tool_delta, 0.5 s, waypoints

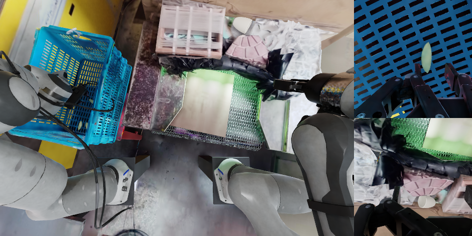R 366 478 187, 0 89 46, -100 -1 2, 88. L -523 906 245, 12 99 -3, -58 5 -81, 37. Camera 867, 2 99 15, 100 -2 0

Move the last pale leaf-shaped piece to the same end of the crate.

L496497542500500500501
